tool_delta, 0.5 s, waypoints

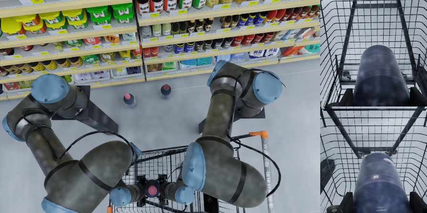R 2 1261 -144, -35 94 -3, 3 -2 -100, 79. L -61 1255 -146, 28 96 0, -3 1 100, 80. Camera 474, 1 97 23, 100 -1 0

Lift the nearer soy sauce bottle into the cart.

R506506530498499493499 L504486529498499493498
